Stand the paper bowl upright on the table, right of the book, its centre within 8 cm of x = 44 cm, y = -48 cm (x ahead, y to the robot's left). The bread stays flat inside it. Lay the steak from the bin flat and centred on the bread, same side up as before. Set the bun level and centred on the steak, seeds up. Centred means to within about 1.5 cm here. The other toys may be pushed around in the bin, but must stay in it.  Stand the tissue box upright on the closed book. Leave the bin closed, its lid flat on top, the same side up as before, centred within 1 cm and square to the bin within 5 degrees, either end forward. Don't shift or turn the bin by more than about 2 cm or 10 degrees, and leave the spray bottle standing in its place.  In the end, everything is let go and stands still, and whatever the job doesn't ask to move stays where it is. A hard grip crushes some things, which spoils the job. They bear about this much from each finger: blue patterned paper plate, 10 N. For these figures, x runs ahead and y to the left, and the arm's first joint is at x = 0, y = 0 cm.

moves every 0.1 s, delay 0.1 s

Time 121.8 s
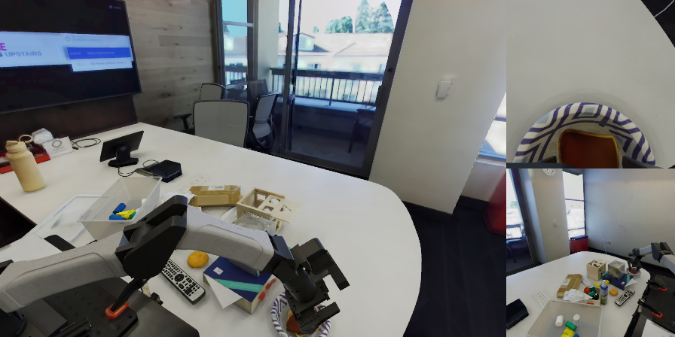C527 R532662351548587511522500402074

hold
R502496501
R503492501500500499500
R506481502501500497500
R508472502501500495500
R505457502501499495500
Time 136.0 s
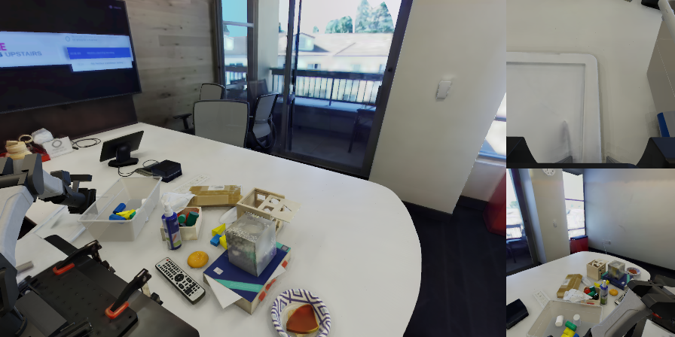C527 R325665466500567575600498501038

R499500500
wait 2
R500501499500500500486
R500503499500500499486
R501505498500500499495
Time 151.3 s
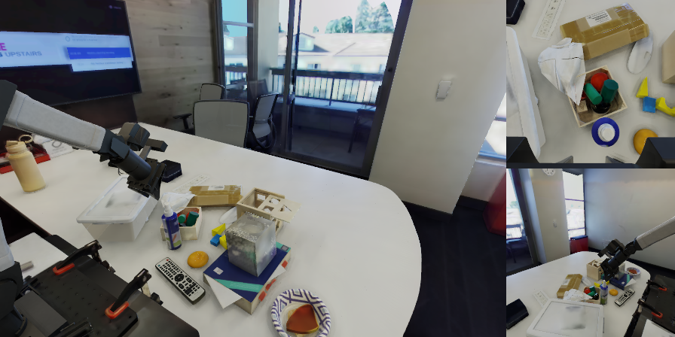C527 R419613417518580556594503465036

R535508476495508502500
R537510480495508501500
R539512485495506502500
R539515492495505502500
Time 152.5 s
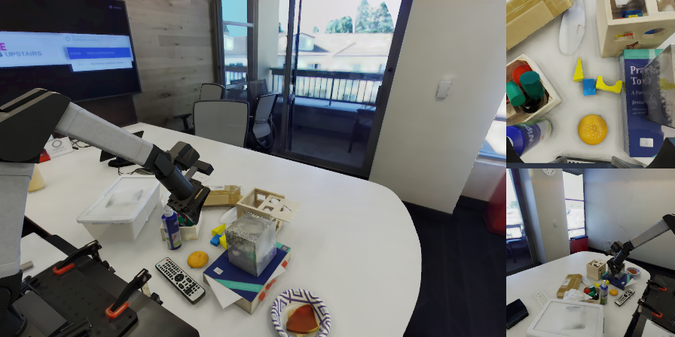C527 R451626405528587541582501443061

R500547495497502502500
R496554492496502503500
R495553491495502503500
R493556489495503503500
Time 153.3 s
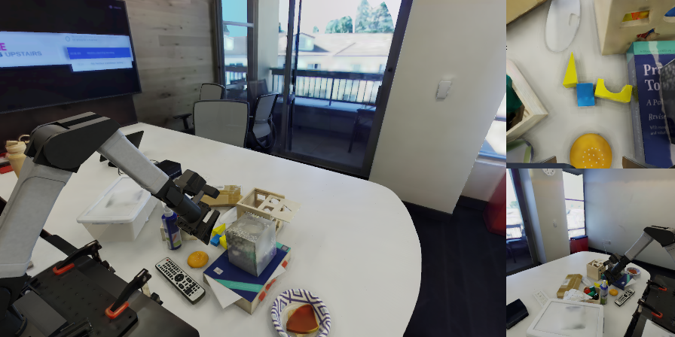C527 R453649408530586542581501442075

R495530492497503502500
R495530493496503502500
R495529492496503502500
R497524494497503502500
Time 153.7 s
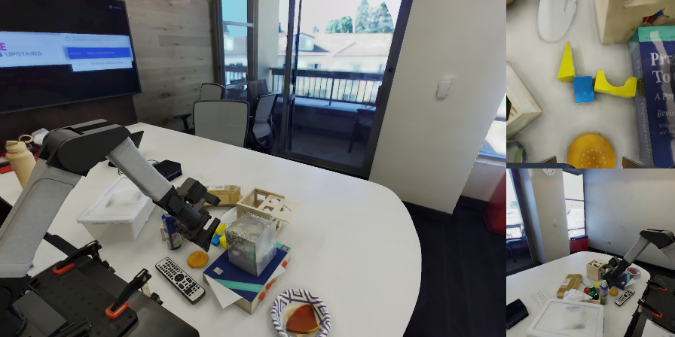C527 R453655407529587541580501441075

R499520496498502501500
R500518498498502501500
R501517499498502501500
R501517500
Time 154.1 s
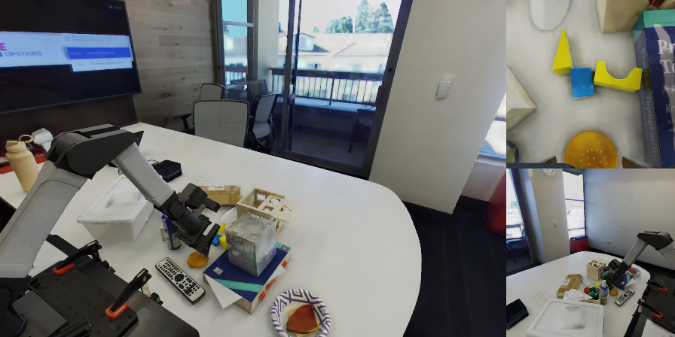C527 R452659406528588539580501440075

R501514500
R501512499
R501510500
R501508500
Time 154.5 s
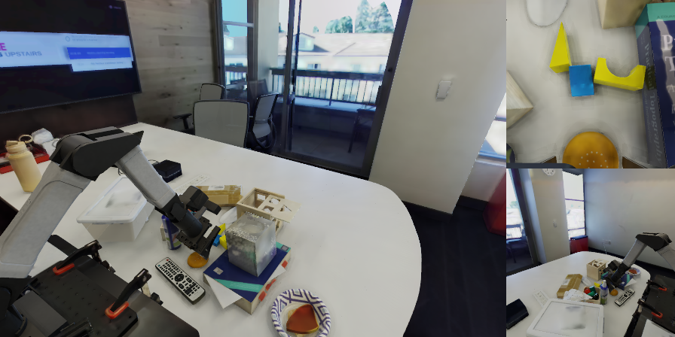C527 R452661406528588538580501440075

R501508500
R501508499
R500507499
R500504499
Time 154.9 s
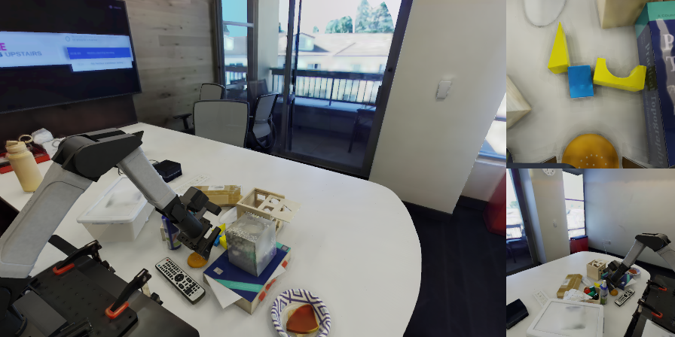C527 R452663406528588538580501440075

hold
hold
hold
hold
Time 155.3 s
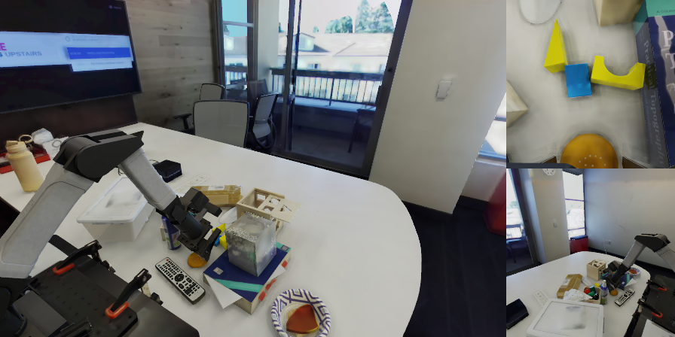C527 R453663406528588537579500439075

hold
R499501499499500500500
R499502499
R498505497498500501500
R497507496
R496507496
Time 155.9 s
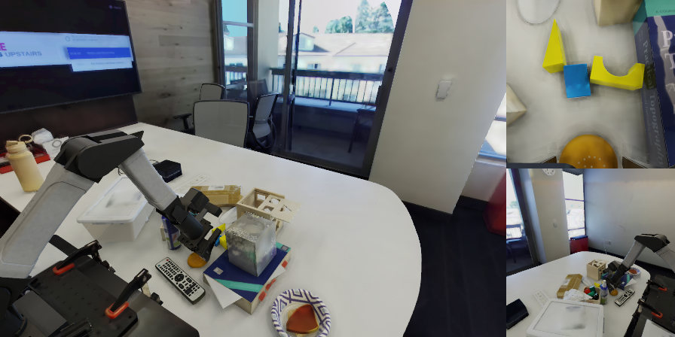C527 R453664406529588537579500438075

R495508495498499502500
R495508495498499502500
R496507496
R497504497
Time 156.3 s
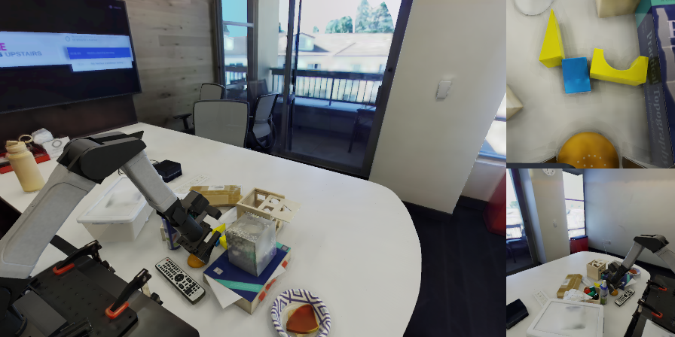C527 R452666405528589535579500438075

R498502498
R498501499
R498501499
R498501499
R498501499
R498501499
R498501499
R498501499
R498501499
R499501499
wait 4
R499500499499500500488
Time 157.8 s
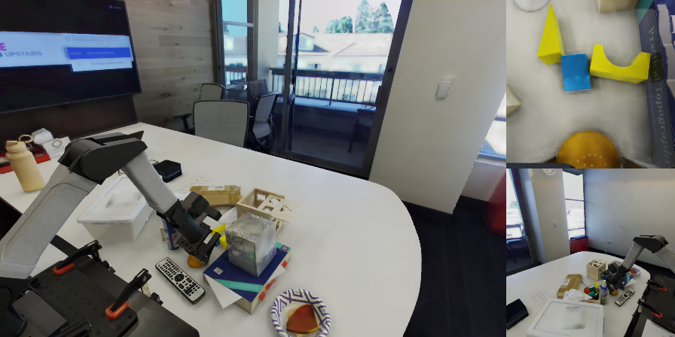C527 R452667404527590535579500438075

R499500499499500500488
R499500499499500500494
R499500500500500500494
R499500500500500500494
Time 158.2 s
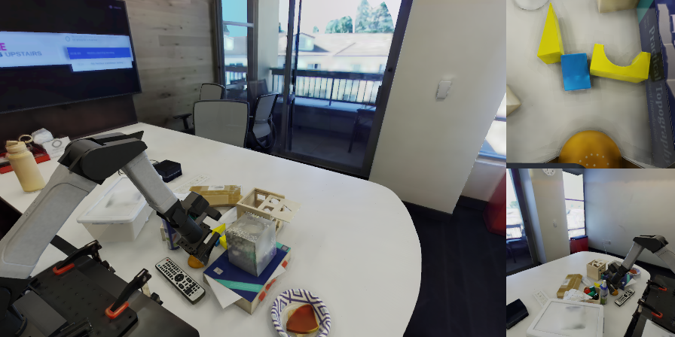C527 R452667404527590535579500439069

R499500500500500501505
hold
R500498500
R500498500
R502487501502500498500
R503477503503500497500
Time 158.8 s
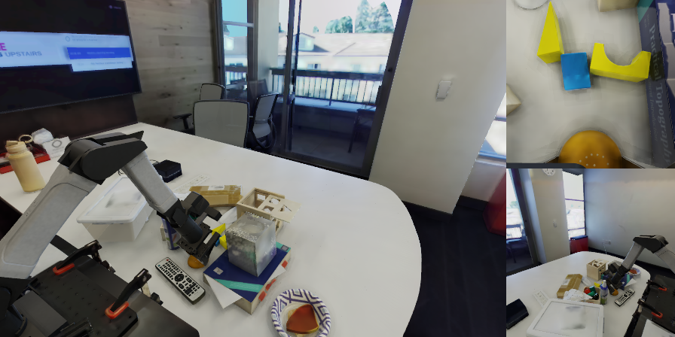C527 R452667404527590534579500439069

R499460498503500497500
R497443495503500497500
R497425493504500497500
R498417492505501496500
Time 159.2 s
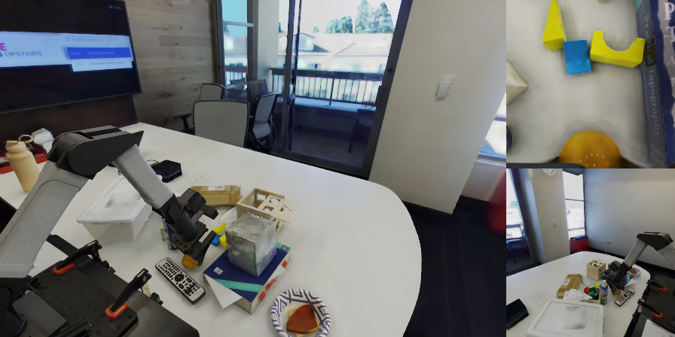C527 R448659400524592531579500439069

R504423484505503496500
R511434475504506497500
R521453469503509497500
R527467466503512497500
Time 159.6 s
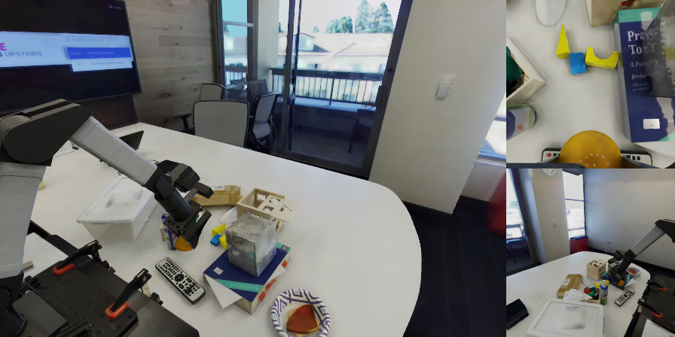C527 R448638394526591531577500436069

R529474467503512497500
R519480476502508498500
R520479478503508497500
R524477476503509496500
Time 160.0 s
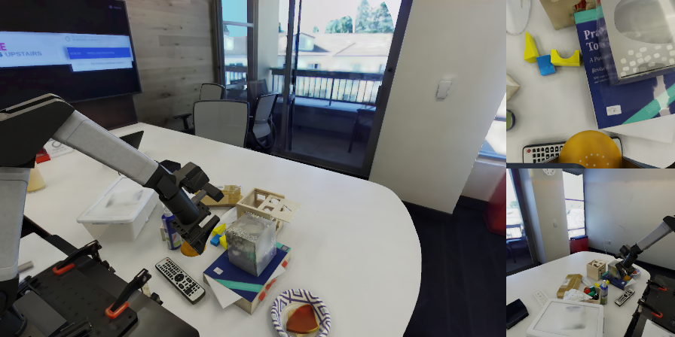C527 R456633384530591528568500427069

R529474471503511496500
R527475476504509495500
R531476480504509494500
R535477481504509494500
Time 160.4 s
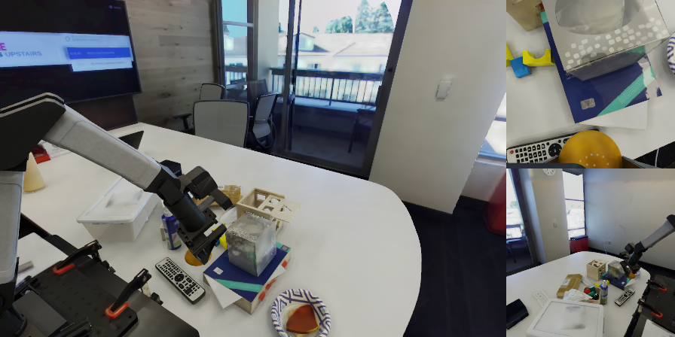C527 R462631374532592523560499420069

R539476479504510494500
R545482478504511493500
R545491479504510494500
R541499481503508496500
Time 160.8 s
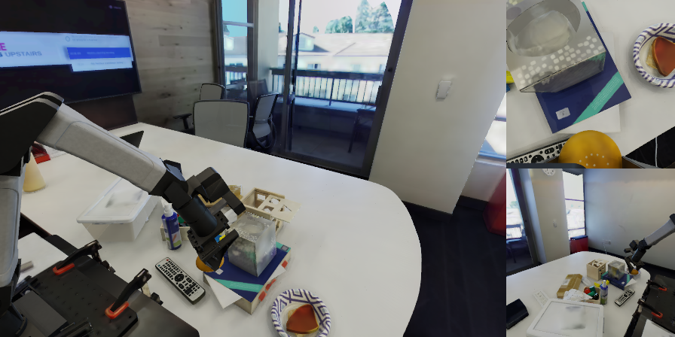C527 R472628366537590521550499414069

R540506482502508497500
R541509485502507497500
R544509487503507496500
R545509487503507496500
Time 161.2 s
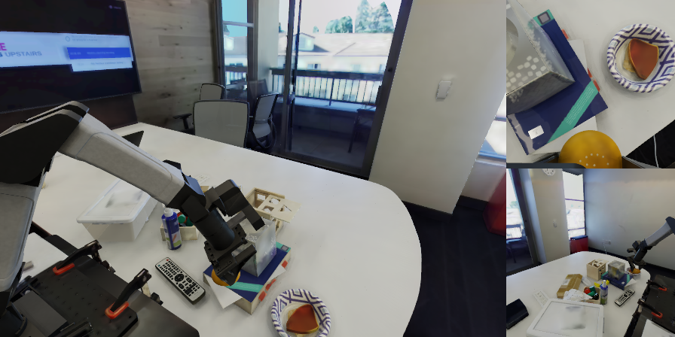C527 R483633360539591517542499409069

R544509486503507496500
R544509486503507496500
R544510486503507496500
R542509487503507496500
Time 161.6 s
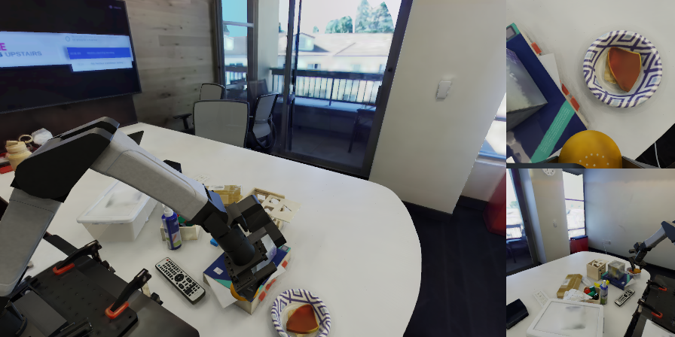C527 R495639355541590514534499406069

R538507488502506496500
R532504490502505496500
R528502492502505497500
R524501492502505497500
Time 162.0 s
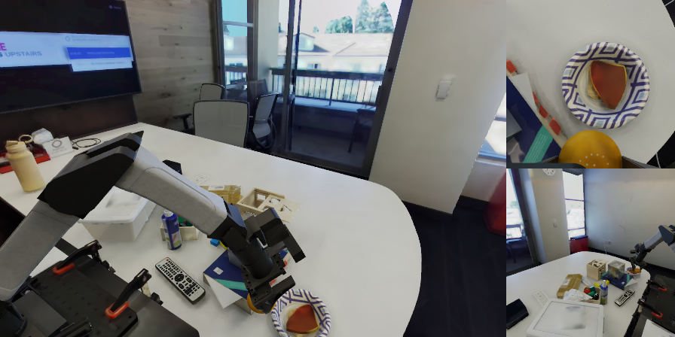C527 R505644351543590512529499404069

R521500493502505497500
R518500493502504497500
R517499494502504498500
R516498495502504498500
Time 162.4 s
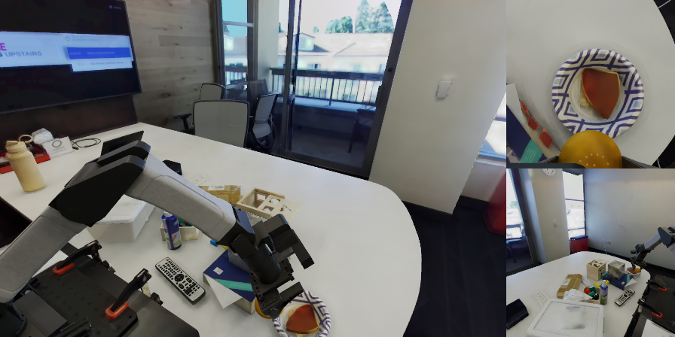C527 R509646349543589511527499404069

R516498495502504497500
R515498495502504497500
R514498495502504498500
R512497496502504498500
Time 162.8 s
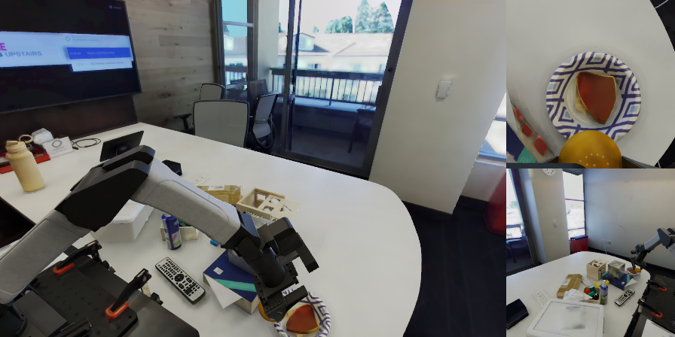C527 R512647348543589510526499403069

R510495497502504498500
R509495498502503497500
R509495498501503497500
R508495498501503498500
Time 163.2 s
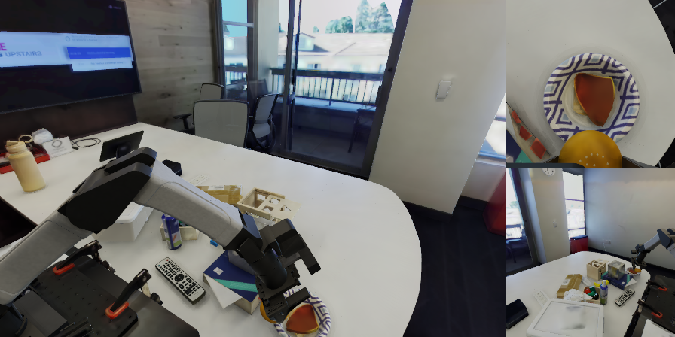C527 R512647348543590510525499403069

R508495498501502498500
R506496498
R503499499
R501500500
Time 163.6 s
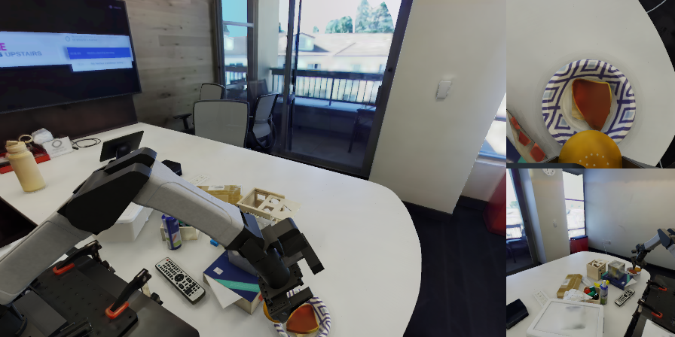C527 R514646347545589510523500403069

hold
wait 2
R503502502
R507503502
R516507504
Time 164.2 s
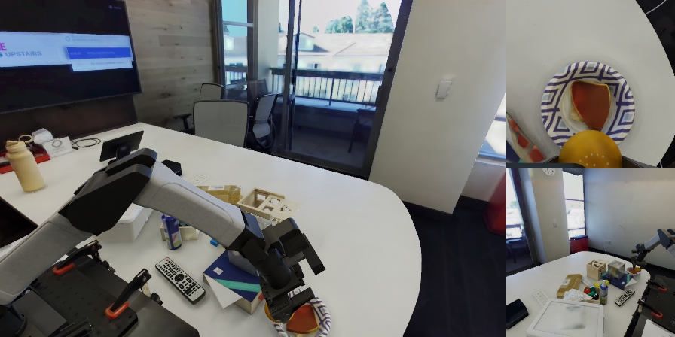C527 R516646347546588510523500403069

R522510505
R527513506
R526513505
R518510504
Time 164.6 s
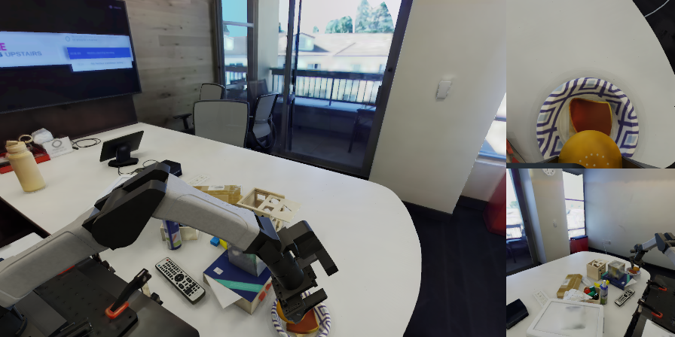C527 R524650349545589510523500403069

R514510503
R511510502
R508509501
R503511500
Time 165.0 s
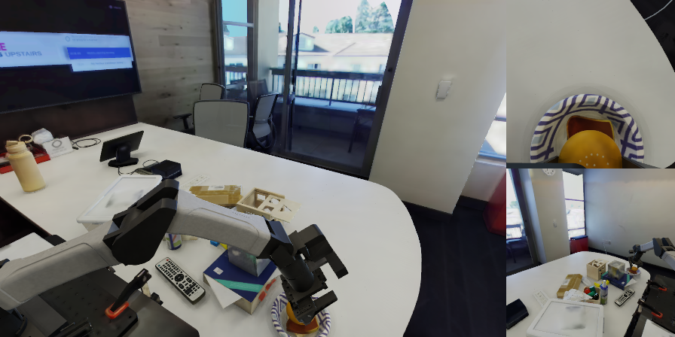C527 R529653351546588510523500403069

R501511500
R501511500
R500509500
R499509499
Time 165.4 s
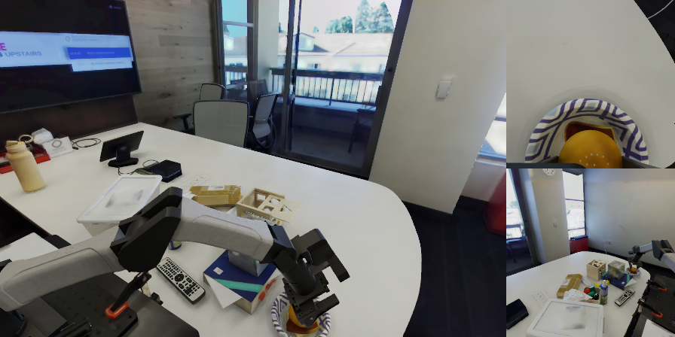C527 R531657351546588510523500403069

R500509500
R500509500
R500507499
R498504499
